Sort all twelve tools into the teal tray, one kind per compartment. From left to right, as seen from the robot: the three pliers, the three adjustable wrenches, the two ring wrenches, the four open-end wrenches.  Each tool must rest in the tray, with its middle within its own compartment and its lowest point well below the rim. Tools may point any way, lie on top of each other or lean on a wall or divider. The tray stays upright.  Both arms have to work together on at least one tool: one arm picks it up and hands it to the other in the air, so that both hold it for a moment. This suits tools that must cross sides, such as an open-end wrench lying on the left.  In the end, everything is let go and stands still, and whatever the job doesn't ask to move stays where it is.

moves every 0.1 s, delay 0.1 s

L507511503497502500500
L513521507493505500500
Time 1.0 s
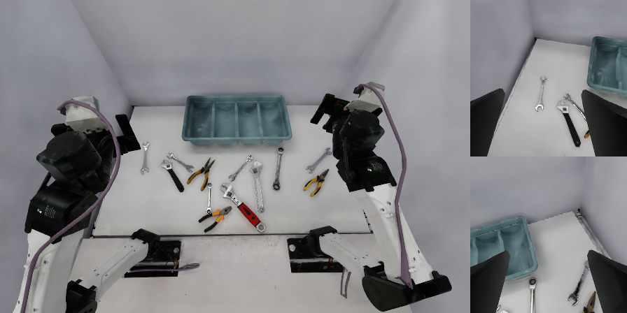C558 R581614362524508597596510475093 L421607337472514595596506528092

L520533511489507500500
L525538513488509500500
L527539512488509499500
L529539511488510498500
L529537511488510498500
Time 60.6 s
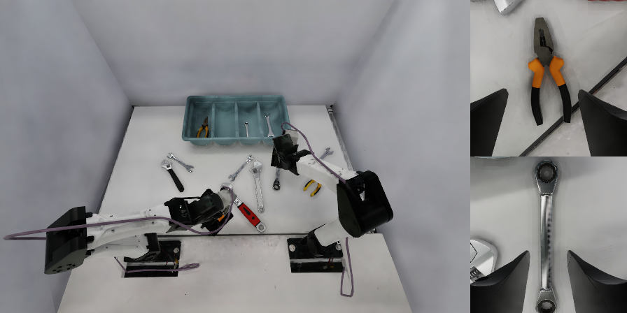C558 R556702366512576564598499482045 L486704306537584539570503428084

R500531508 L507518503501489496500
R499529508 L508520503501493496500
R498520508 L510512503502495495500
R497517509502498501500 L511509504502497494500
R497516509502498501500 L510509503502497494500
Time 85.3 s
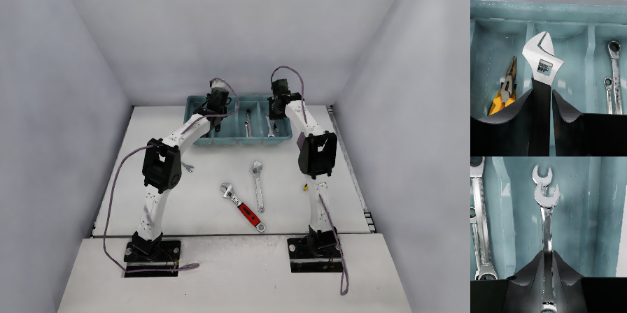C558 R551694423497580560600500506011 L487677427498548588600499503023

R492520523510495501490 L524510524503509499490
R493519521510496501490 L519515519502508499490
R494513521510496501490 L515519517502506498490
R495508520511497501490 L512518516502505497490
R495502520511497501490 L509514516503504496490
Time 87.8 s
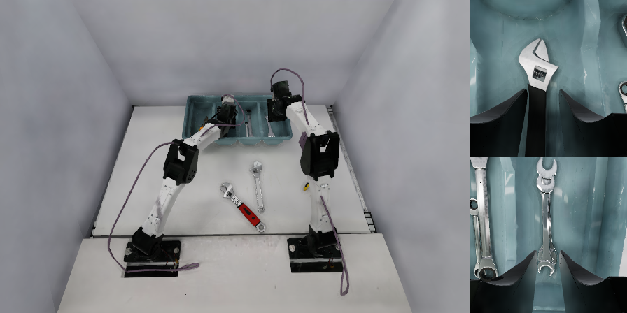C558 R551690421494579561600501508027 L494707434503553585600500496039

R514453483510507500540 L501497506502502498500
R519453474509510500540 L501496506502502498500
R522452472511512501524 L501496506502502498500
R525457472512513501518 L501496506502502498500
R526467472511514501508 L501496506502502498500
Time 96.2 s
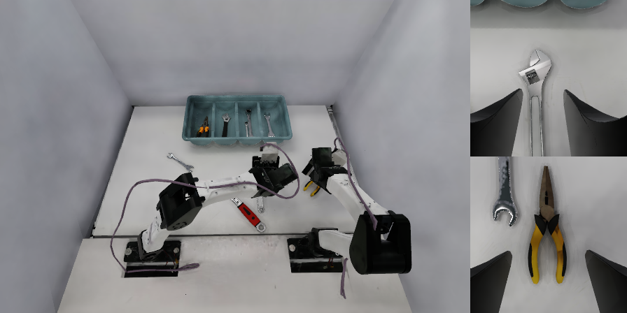C558 R596700344547576545571499429088 L533687352501550587600497501050

L489524487503493506500
L490523486503494506500
L489523485502496507500
L488516488502496507500
L486514492502496507500
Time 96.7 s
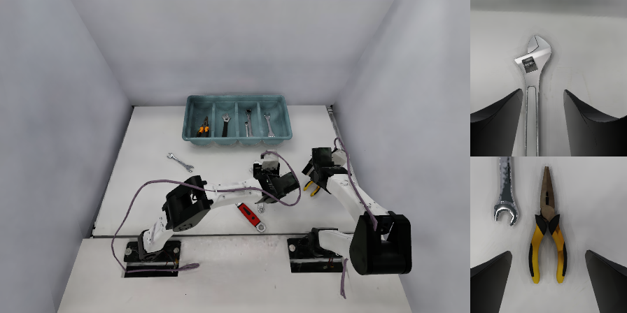C558 R596700344547576546571499430088 L535694349498550587600496505050

L484515494503496507500
L485517494503496507500
L485518494503497507500
L485519494503497507500
L486518494502497507500
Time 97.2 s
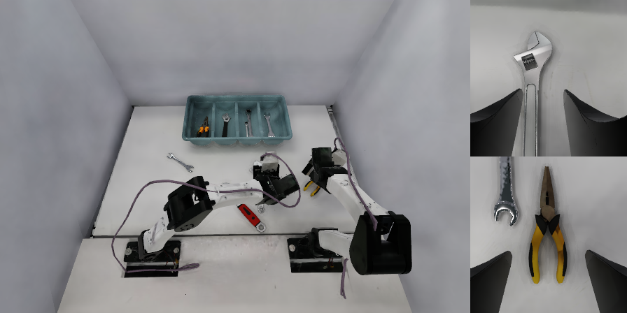C558 R596700344547576546571499430088 L534696349497550587600496506050

L486514494502497507500
L487511494503497506500
L487508494503498506500
L487507494503498506500
L487507494503498506500
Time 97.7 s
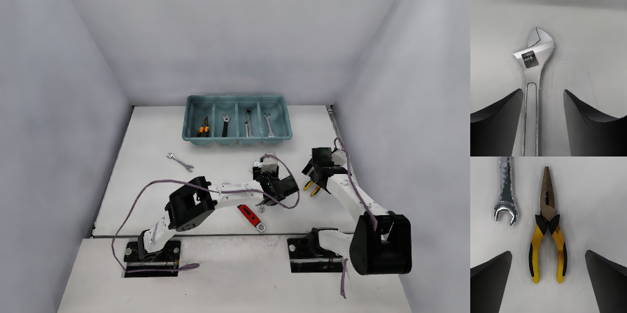C558 R596700344547576546571499429088 L534698349496550586600496506050

L486507494503498507500
L486508494503498507500
L486508494503498507500
L486508494503498507500
L486508494502498507500
L485508494502498507500
L487507494502498506500
L488506496502498506500
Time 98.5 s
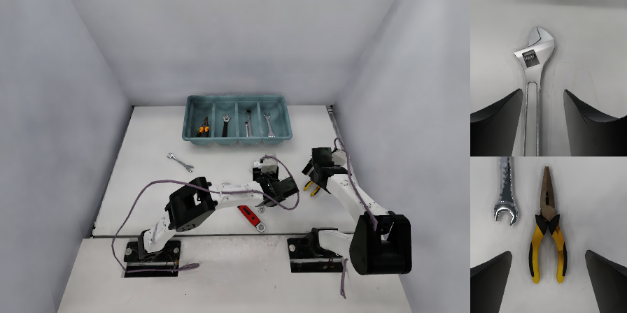C558 R596700344547576546571499429088 L534699348496550587600497506050

L488505496502498506500
L489505496502498505500
L489505496502498505500
L489505496501498505500
L489505496501498505500
L489505496501498505500
L489505496501498506500
L489505496501498506500
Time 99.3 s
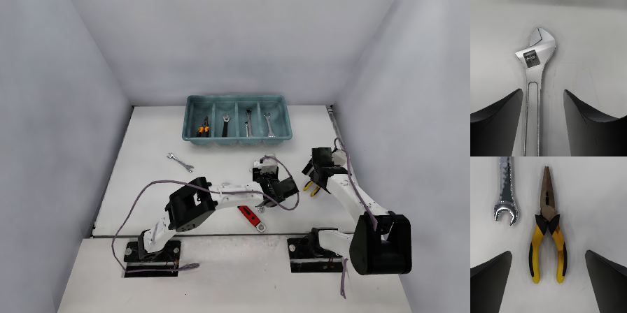C558 R596700344547576546571499429088 L533699348495549587600497507050

L490505496501499505500
L491505497501499504500
L492504497501499504500
L493503498501499504500
L493502498501499503500
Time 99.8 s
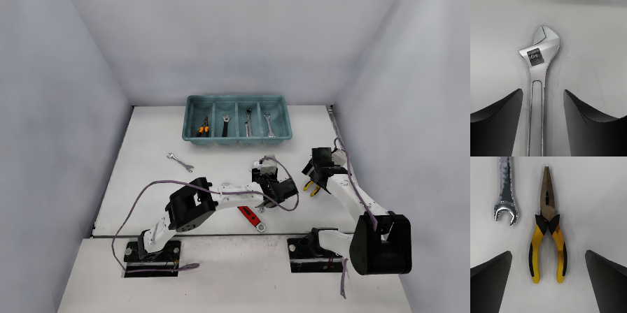C558 R596700344547576546571499429088 L532699348494549587600499507050

L493502498501499503500
L493502498501499503500
L494502498501499503500
L494502498501499503500
L494502498501499503500
L494503498501499503500
L494503498501499503500
L494503497501499503500
L494503497500500503500
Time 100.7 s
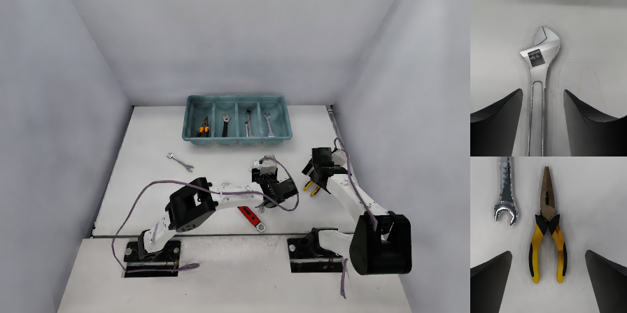C558 R596700344547576546571499429088 L532699348493548587600499508050

L493510496500499503500
L492518495500498503500
L493523496500498503500
L494528496
L495529498
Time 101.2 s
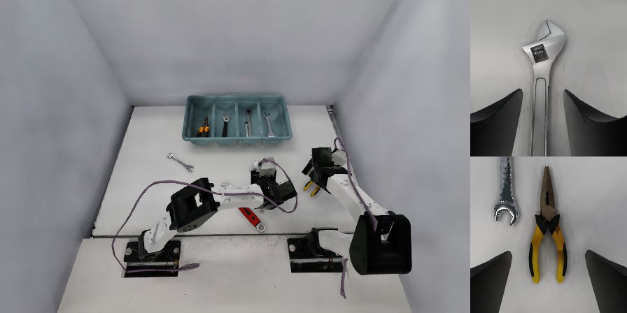C558 R596700344547576546571499429088 L531704347491549587600502509050

L497527499
R500507501 L499524500
R500514501 L500522500
R500521501 L500517500
R499524502 L498516498
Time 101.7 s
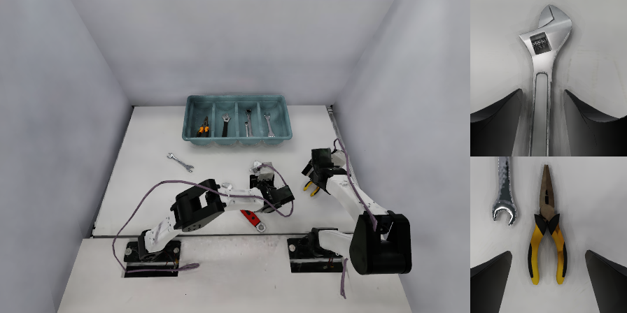C558 R596703344547576545571498429088 L531710347491547588600500510050

R499524504 L496516497
R499523506 L495516496498501503500
R500521508 L495516496498501503500
R500518508503500500500 L495516495497501503500
R500512508503500500500 L495516496496501503500
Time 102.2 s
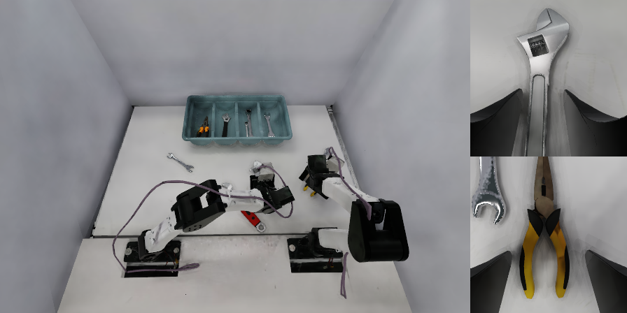C558 R595711343547577544571498430088 L531710347491545589599499510050

R500500500500500500500 L500500500500500500500
hold
R500500495
R500500495
R500500495
R500500495
R500500495
R500500496
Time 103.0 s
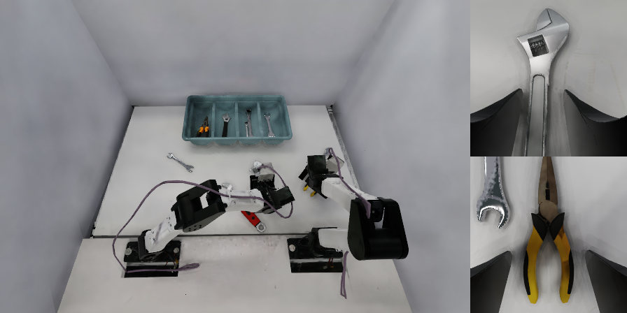C558 R595712344547576546571499429088 L531710347491545589599499510050

R500500496
R500500498
hold
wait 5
R500500500500500500500
hold
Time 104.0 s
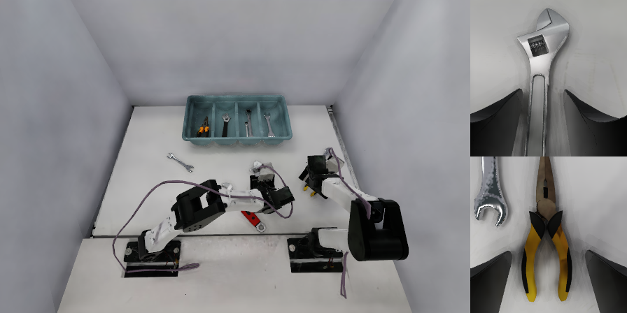C558 R596712343547576545571498429088 L531710347491545589599499510050

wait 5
R500502501 L499502499499500501500
R500505502 L498505499498501502500
R500507502 L497507498497501502500
R500509503 L496509497496501503500
R500509503 L496509497496501503500
R500509501 L496509497496501503500
R500508499500499500460 L496509497496501503460
R500508498499499500460 L496509497496501503460
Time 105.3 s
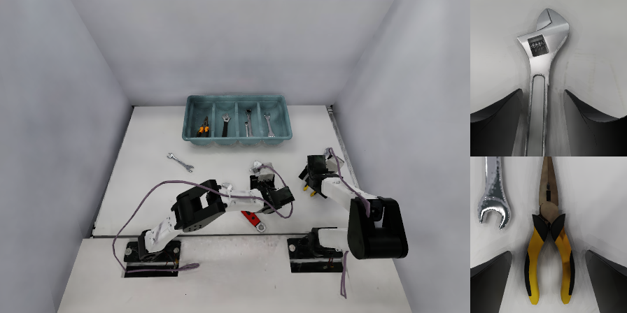C558 R595712345547575546570500429077 L531710347491545589599499510039

R500508498499499500460 L496509497496501503462
R500508497499499500460 L496509497496501503480
R500508497499499500460 L496509497496501503480
R500508497499499500460 L496509497496501503480
R500502497 L496504497496501503490
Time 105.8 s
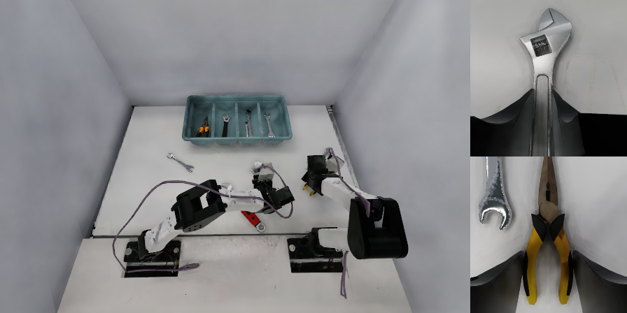C558 R595712345547575546570500429057 L531710347491545589599500510021

R500495497 L496498497496501503490
R500495497 L497498497497501502490
R500496497 L497498498497501502490
R500496500 L497498498497501502490
R500496502 L497498498497501502490
R500496502 L497498498497501502490
R500496503 L497498498497501502490
R500496503 L497498498497501502490
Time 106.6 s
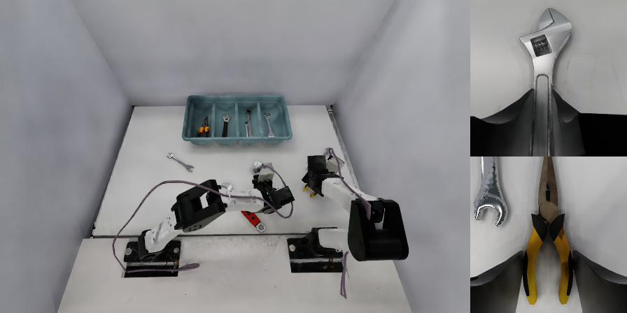C558 R596712343547576545571498429057 L531710347491545589599500510021

R499496504 L497498498497501502490
R499496504 L497498498497501502490
R499496504 L498498498497501502490
R500496504 L498498497
R500496504 L498498498
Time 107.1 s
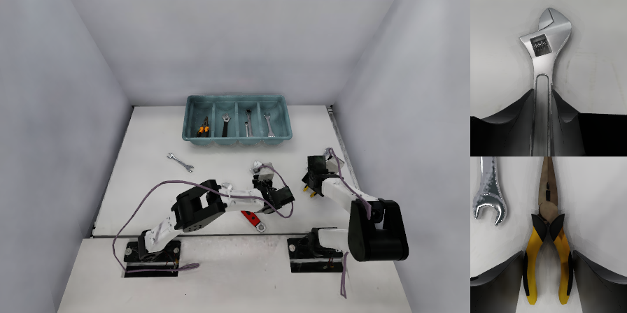C558 R596712343547576545571498429057 L531710347491546589599501510021

R500496504 L499498498
R499496504 L499498498
R499484504 L500484498499501500490
R499472504 L502470500500501499490
R500453505503499502490 L502447503500501497490
R500437508505499504490 L504425508501501495490
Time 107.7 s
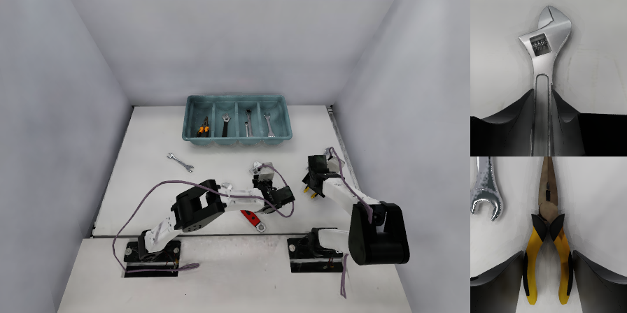C558 R595707342546577544571497430057 L530710346490550586600505509021

R500450507505499503490 L506428510504500493490
R500455500505496509490 L506410521508499490490
R499478496501496508490 L506419523511498488490
R499486497500497507490 L506429523512497489490
R496473503505494511490 L503418527512498488490
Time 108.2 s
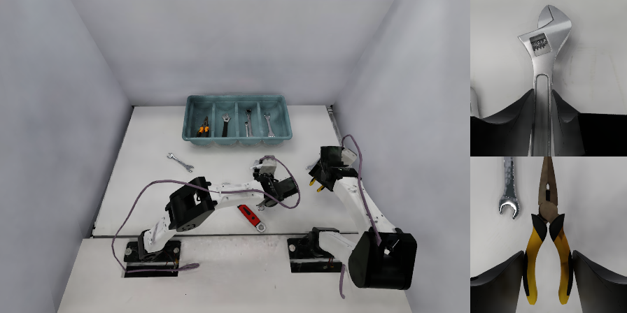C558 R596693341540579547572505431057 L529699346491557582600508505021

R495475507506495509490 L506426524512498489490
R498475509508496507490 L507430522513498488490
R496470509510494510490 L501420533514497487490
R496477508508494509490 L502428529514497487490
R498478509507496507490 L503432527514497487490
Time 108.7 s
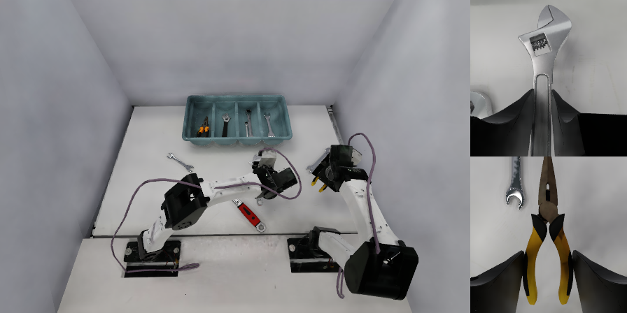C558 R595689340530581550574513434057 L527693349492559580599510503021

R496470510510493511490 L499421535514497486490
R495474510509494509490 L502426529514498487490
R497476510509495507490 L505429526514498486490
R493474511510494508490 L499432535515497486490
R491471511510492512490 L493434543514498487490
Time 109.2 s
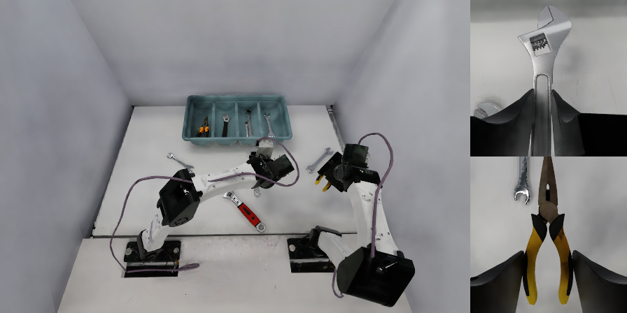C558 R595684338520582553574523437057 L524686354492560579599510502021

R494472512510494510490 L496437540514498487490
R494469512512493511490 L494435546516497486490
R492476511510493508490 L502436535517498485490
R486475513511492511490 L501437540517499484490
R483472516512492513490 L498439546517499484490
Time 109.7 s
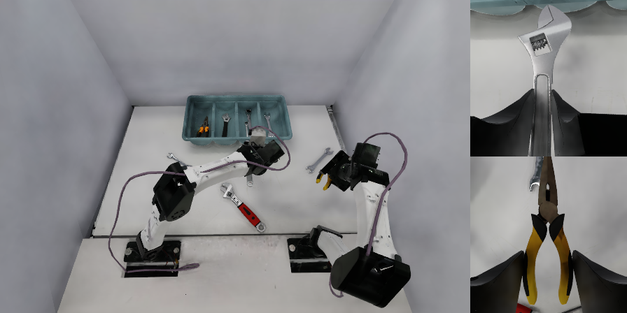C558 R594679338507582557572535440057 L518685364492563577599511501021

R485474516511493511490 L499441542517498485490
R483473517512493512490 L492443548517497486490
R477476520512493513490 L487445556518496487490
R480479519511494512490 L489446553519494487490
R486481518510496509490 L491445549521492486490
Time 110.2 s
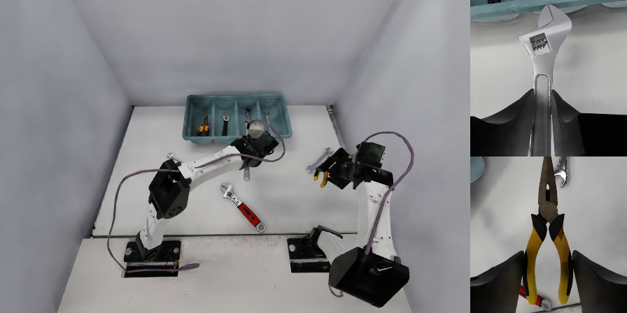C558 R588675340494578562570548447057 L516684369499567574599508494021

R481480521511496511490 L487445554521491487490
R484481521510496509490 L493444549522492487490
R487482520509497508490 L496443546523492487490
R493484519509498505490 L499442543524491487490
R486482522510497508490 L496442550524491487490
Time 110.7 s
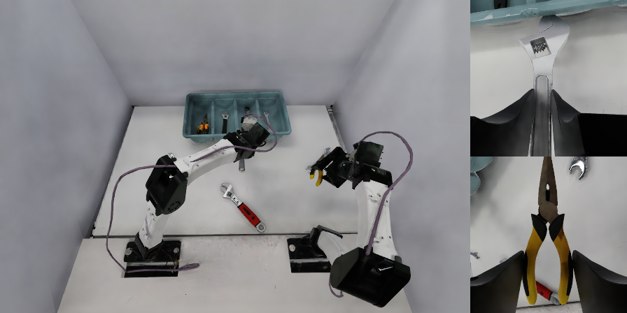C558 R584674341487577563568553450057 L511684375498568573600508495021

R475480527513495513490 L492443557523493488490
R476480526512495512490 L493444555523493488490
R483483523511496510490 L497444550522493488490
R480485523510496512490 L498445553522494488490
R473485525511495515490 L499446558521496488490
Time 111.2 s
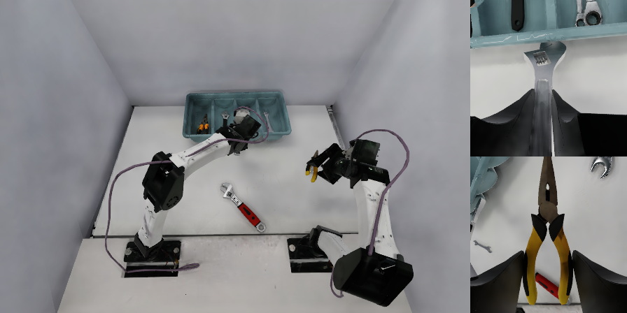C558 R579672344480572567565561455057 L505684382497568573600508496020

R474486523510495514490 L502445555522496488490
R481489519508496511490 L501443552523494487490
R490489515507498508490 L502439549526492487490
R493490514507499506490 L504436547527491487490
R494491512506498505490 L505436547528491487490
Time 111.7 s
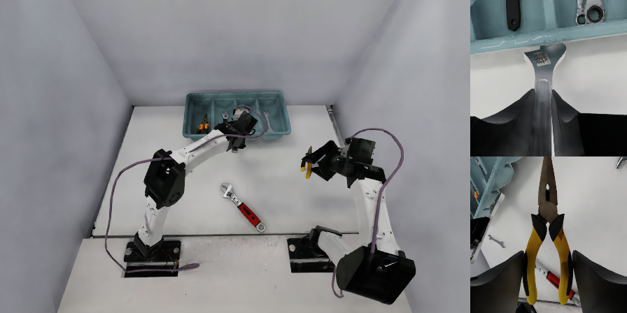C558 R574670347472568568561567459057 L505686384500572569599508492020

R494492511506498505490 L505435546528491487490
R494492511506498504490 L505435546528491487490
R494492511506498504490 L505436546528491487490
R494492511506498504490 L505436546528491487490
R494492511506498504490 L505436546528491487490
R494492511506498504490 L505436546528490487490
R495493510505498504490 L505436547528490487490
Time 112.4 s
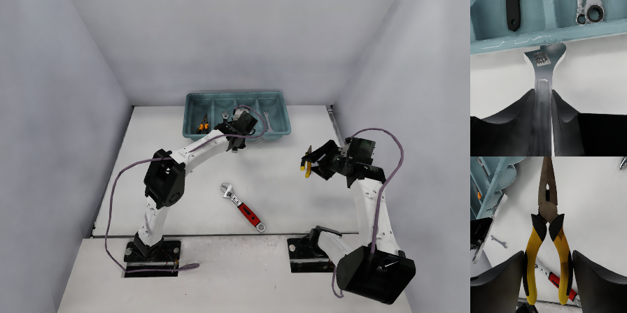C558 R573670348471566570560569460057 L505686384500572569599508491020

R497494508504499503490 L505436546528490487490
R500500500500500500490 L500500500500500500490
R500500500500500500490
L500498501
L504494506504499498490
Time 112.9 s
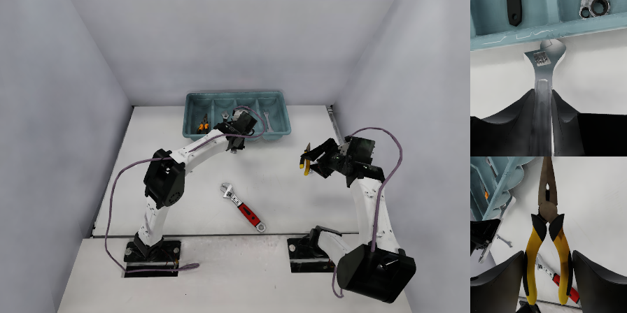C558 R573669350469564571559571462057 L503688382498576565599510490020

L507490511507499497490
L506491510507499497490
L503495506504499498490
L501497504502499499490
L502496505503499499490
